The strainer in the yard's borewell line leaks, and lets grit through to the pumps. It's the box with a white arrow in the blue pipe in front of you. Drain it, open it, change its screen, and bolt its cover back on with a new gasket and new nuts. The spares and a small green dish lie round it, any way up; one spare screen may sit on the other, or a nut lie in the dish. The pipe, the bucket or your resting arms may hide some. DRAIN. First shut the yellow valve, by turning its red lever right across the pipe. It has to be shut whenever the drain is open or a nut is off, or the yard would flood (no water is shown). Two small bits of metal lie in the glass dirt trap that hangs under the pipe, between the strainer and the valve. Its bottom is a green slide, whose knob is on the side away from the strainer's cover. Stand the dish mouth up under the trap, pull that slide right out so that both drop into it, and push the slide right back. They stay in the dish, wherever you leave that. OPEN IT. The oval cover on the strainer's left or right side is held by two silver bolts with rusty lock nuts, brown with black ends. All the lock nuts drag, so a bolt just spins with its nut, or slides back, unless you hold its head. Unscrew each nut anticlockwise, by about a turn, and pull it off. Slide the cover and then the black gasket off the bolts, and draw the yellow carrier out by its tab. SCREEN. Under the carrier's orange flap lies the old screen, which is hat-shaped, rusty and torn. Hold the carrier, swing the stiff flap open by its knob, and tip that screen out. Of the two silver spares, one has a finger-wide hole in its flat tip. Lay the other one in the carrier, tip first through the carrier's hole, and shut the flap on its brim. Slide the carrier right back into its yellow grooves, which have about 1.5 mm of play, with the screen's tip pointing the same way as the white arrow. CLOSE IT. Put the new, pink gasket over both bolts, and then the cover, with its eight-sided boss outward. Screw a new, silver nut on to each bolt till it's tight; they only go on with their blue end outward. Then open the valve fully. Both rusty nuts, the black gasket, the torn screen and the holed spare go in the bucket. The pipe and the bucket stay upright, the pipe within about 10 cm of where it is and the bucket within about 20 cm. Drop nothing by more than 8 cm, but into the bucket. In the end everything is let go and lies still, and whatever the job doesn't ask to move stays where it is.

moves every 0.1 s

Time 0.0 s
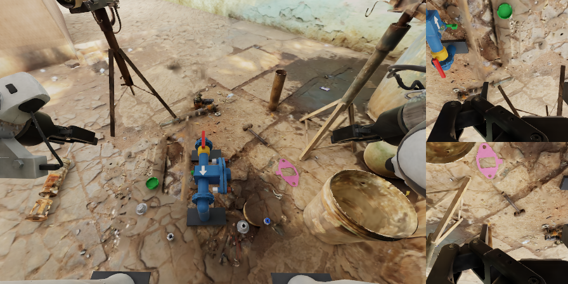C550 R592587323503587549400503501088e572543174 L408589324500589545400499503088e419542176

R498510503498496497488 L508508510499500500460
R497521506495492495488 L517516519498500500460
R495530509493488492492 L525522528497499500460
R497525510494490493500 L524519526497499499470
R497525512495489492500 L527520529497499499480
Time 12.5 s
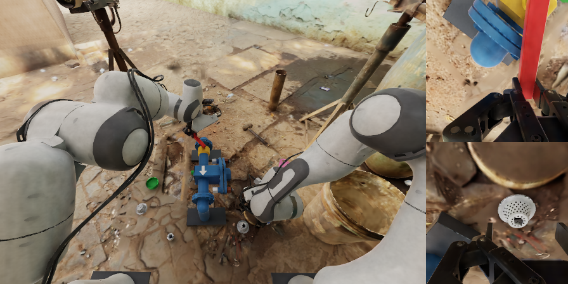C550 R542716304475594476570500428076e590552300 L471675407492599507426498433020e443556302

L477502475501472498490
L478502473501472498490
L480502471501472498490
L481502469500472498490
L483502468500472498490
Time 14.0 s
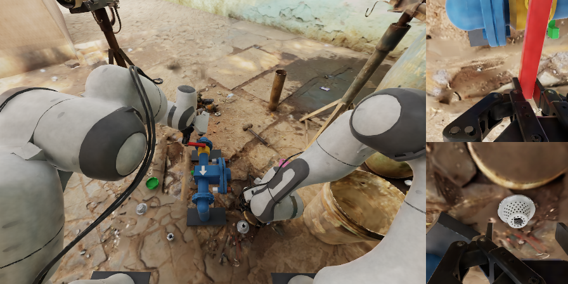C550 R542716304475594476570500428076e590551300 L463675392487599502493501400020e447547294

L500502469498485497490
L501502471498488497490
L501502474498491497490
L501502476498493497490
L501502477498495497490
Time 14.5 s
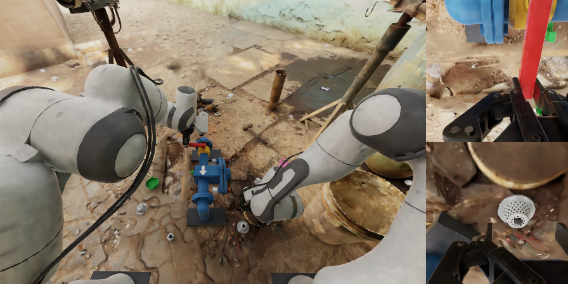C550 R542716304475594476570500428076e590551300 L463675391487599501501502400020e448546293

L501502477498495497490
L501502477498496497490
L501502478498497497490
L501502480497498498490
L501502481497499499490
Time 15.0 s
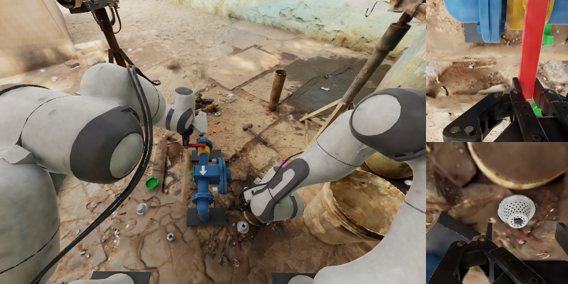C550 R542716304475594476570500428076e590551300 L463675389490599502506503400019e447545292

L501501484497501500490
L501501484496501500490
L501501484496501500490
L501501484496501500490
L501501484496501500490
L501501484496501500490
L501501484496501500490
L501501484496501500490
L501501484495501500490
L501501484495501500490
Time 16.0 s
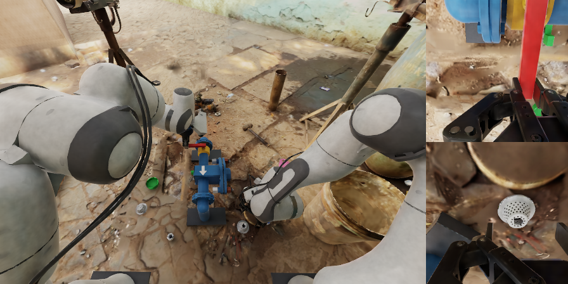C550 R542716304475594476570500428076e590551300 L463675389490599503506504400019e447544291

L500501490497501500523
L500501497499500500523
L500501497499500500523
L500499501500501500515
L498498505500501500505
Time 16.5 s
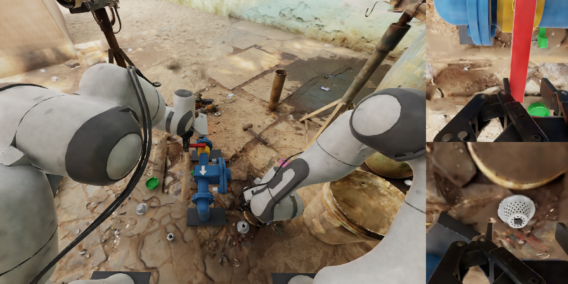C550 R542716304475594476570500428076e590551300 L464676386491600502506502400042e447543290

L497497508
L497490508
L497483508
L497467507
L496453506
L483460500500501497540
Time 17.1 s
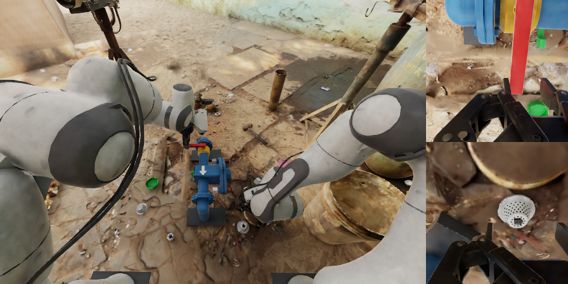C550 R542716304475594476570500428076e590551300 L465669387492600503507503400043e445540288

L471471495500502492540
L461496490500503489540
L456515488500503487534
L459525489501504487524
L463530490501504486515
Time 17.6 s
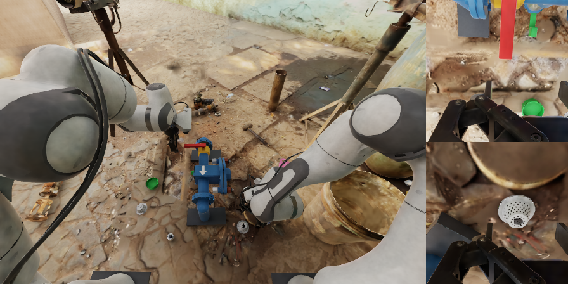C550 R542716304475594476570500428076e590551300 L452669382507600501508500400084e436535286

L466529491502504486506
L467527494502504486500
L466528496503504487500
L466530498503504487500
L467532499503504487500
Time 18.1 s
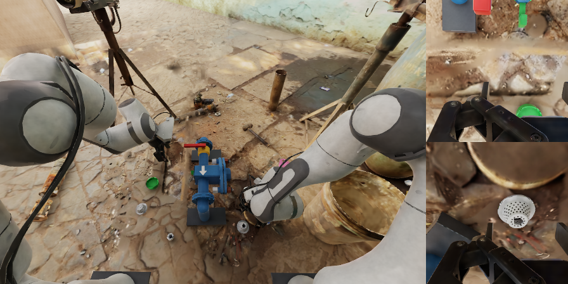C550 R542716304475594476570500428076e590551300 L440679374525597500507499400087e425536289

L467533499503504486500
L466534500503504486500
L467534501503504486500
L467534501503504486500
L468534501503504484500
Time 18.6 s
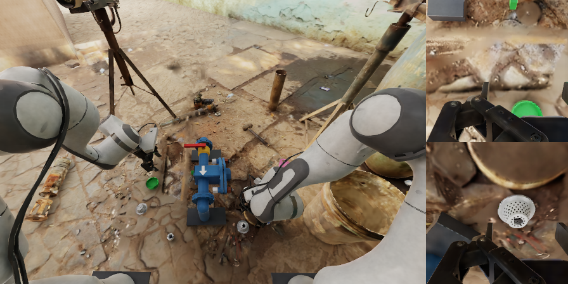C550 R542716304475594476570500428076e590551300 L427691368540591501505498400087e413542294

L469532503503504484500
L469533505503504483500
L468533506503504483500
L468534507503503483500
L467535507503503483500
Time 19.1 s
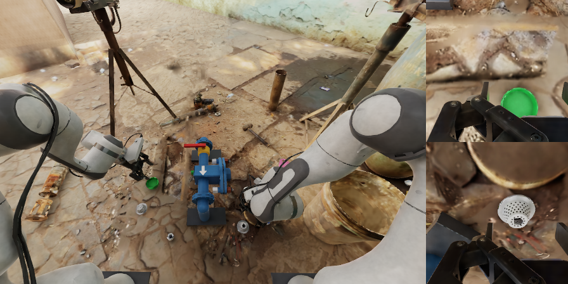C550 R542716304475594476570500428076e590551300 L415701362556583499503497400087e399550298

L467535507504503483500
L468534508504503484500
L475527510504502487500
L477525511504502489500
L480522510504503490500
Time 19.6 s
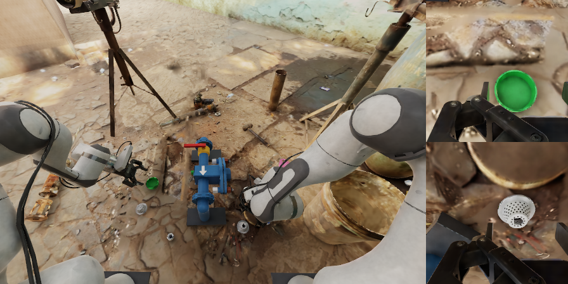C550 R542716304475594476570500428076e590551300 L406710359568573500503497400087e387562300

L480520509504503491500
L480519508504503492500
L480517506503504494500
L481516506503504495500
L483515505503504496500
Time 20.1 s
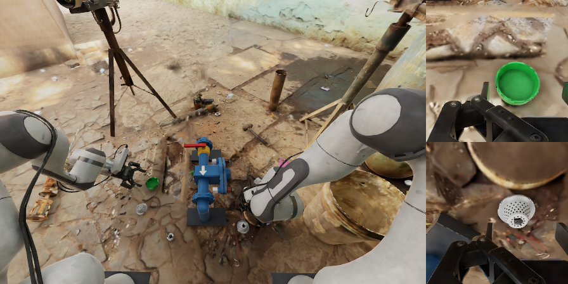C550 R542716304475594476570500428076e590551300 L403714359574568501503498400087e382568301

L483514504503504496500
L483514503502504496500
L482513502502505496500
L484512502502505497500
L486510503503505498500
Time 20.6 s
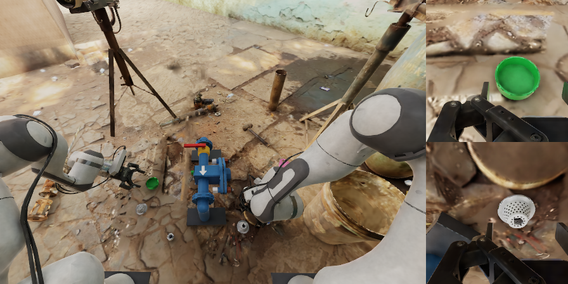C550 R542716304475594476570500428076e590551300 L401716359576565501503498400087e379572301

L488509503503504499500
L489508503502504499500
L489507503502504499500
L489507503502504499500
L489507504502503499500
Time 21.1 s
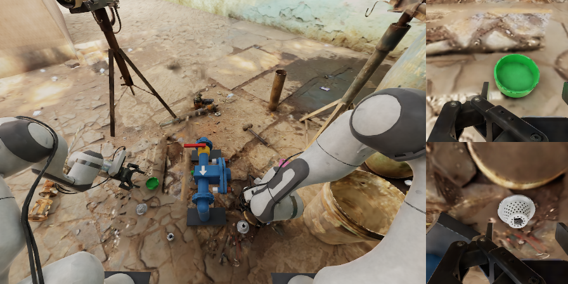C550 R542716304475594476570500428076e590551300 L400717358576565500501498400087e379573301

L491505504502502499500
L494502504
L498500503
L500499502
L502498501
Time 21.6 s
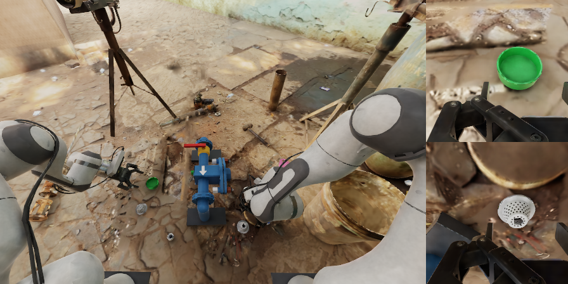C550 R542716304475594476570500428076e590551300 L397718360577564500500500400087e377577301

L502498500
L502498500
L502498500
L502498500
L501498499
L501498499
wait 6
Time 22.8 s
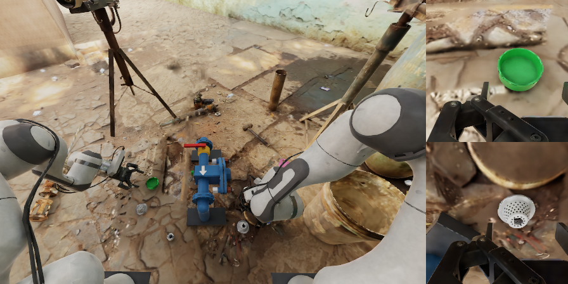C550 R542716304475594476570500428076e590551300 L398718360577564500499500400087e377576301

hold
hold
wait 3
L499502501
L510510501
L519517500
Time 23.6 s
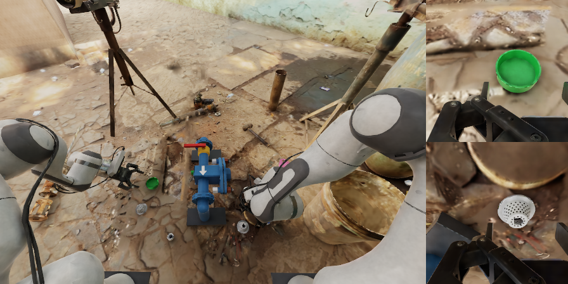C550 R542716304475594476570500428076e590551300 L399718359577564499499500400087e378576301

L520517501
L523520502
L521521504
L518520504
L516519505
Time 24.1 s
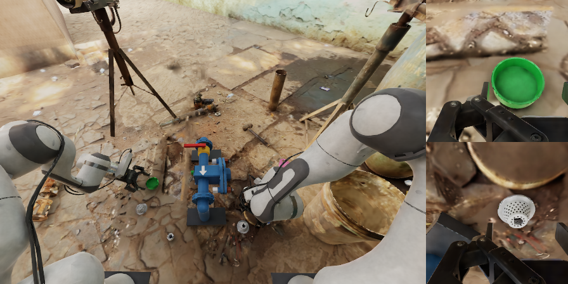C550 R542716304475594476570500428076e590551300 L406723358577564498498498400087e379578303

L513517505
L511516506
L508513506
L507512506
L507512506
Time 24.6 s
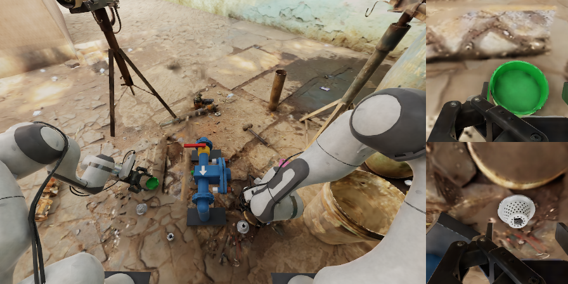C550 R542716304475594476570500428076e590551300 L409725358577564497498498400087e380580304

L508513506
L510514506
L508513506
L506511506
L503510506
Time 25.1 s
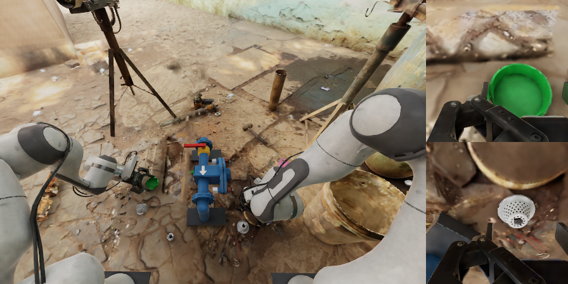C550 R542716304475594476570500428076e590551300 L412727357577564497499498400087e381581305

L502508507
L502508507
L502508507
L501508506
L501506505
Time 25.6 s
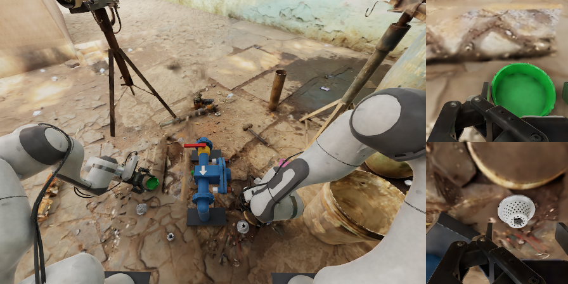C550 R542716304475594476570500428076e590551300 L412728358577564499499499400087e381582305

L500504504
L500502503501500500460
L499500502500500500460
L499499501500500500460
L500499500500500500460
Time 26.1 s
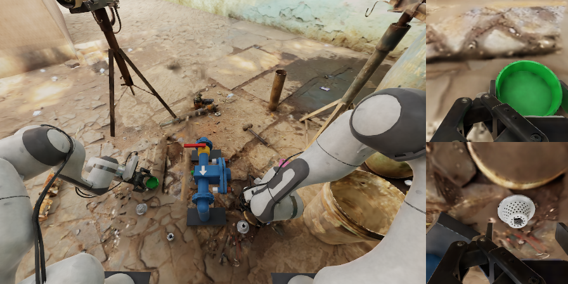C550 R542716304475594476570500428076e590551300 L412729359577564500500500400072e381583305

L500499499500500500460
L500499499499500500460
L500499499500500500460
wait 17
L500482499
L501464499
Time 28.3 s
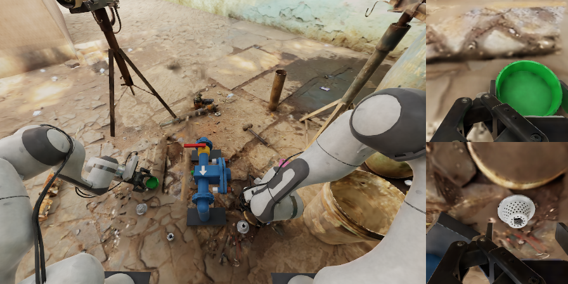C550 R543716304475594476570500428076e590551300 L412728359577564500500500400072e381582305

L514456503
L527453507
L539468509499499500490
L545486509498498501490
L547502510497498501490
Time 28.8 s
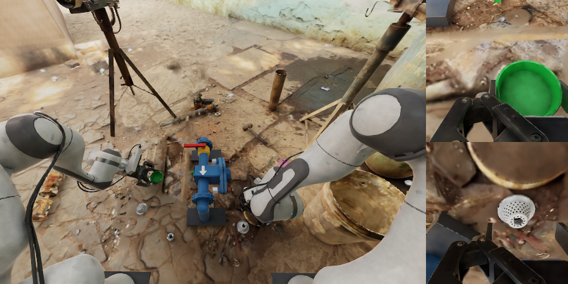C550 R543716304475594476570500428076e590551300 L423717363577563501500502400072e385572304

L534507507497498501490
L532509509497498501490
L533511513498497501490
L536513515498497500490
L531512514498498500490
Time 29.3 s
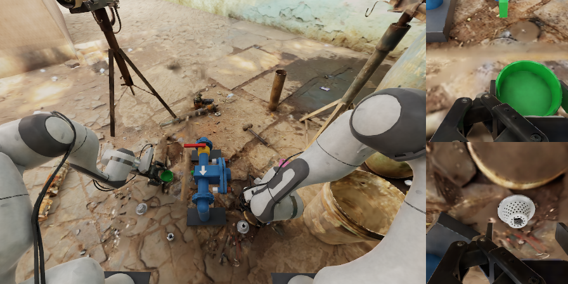C550 R543716304475594476570500428076e590551300 L437719365577564501501501400072e390573307

L528512514
L523511516
L520511517499497500490
L518510517499497500490
L516510515499497500490
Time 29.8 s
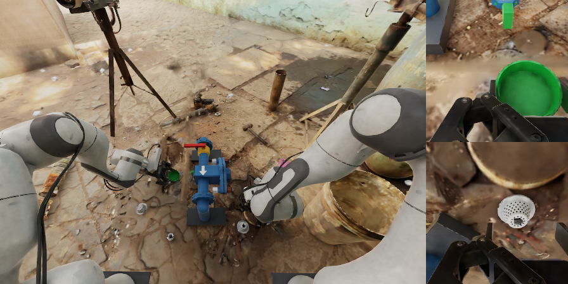C550 R543716304475594476570500428076e590551300 L445721366577564501501501400072e394575309

L513509515499497500490
L512508514499497500490
L511508514
L511508514
L511508514
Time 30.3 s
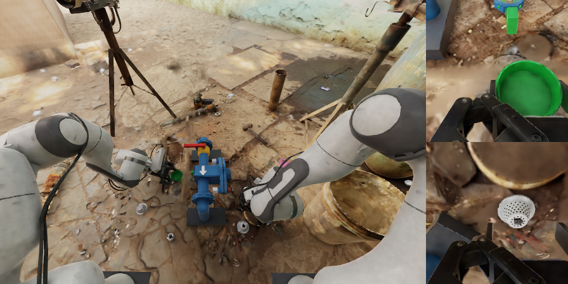C550 R543716304475594476570500428076e590551300 L449722367576564502501501400072e395577310

L508507514
L506507513
L503506512
L502506511
L502505511
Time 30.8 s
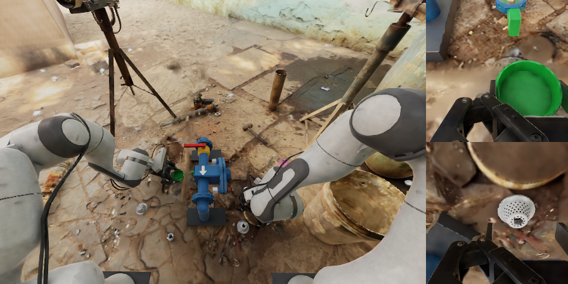C550 R543716304475594476570500428076e590551300 L450722368576564502502501400072e396578311

L502505511
L502505510
L502504507
L502503503
hold
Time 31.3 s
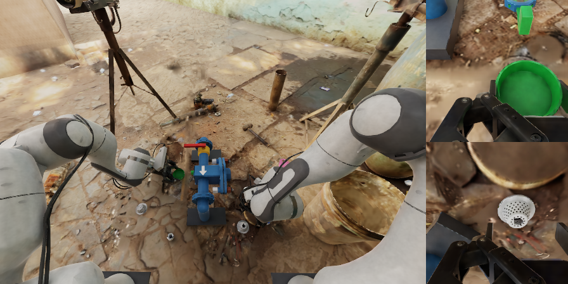C550 R543716304475594476570500428076e590551300 L451724371577564503504500400072e397580311

hold
L499498499
L499498499
L499498499
L499498499
L499498499
L499498499
L499498499
L499498499
L512503498500500499490
L526507498500499498490
L538511498
L544515498
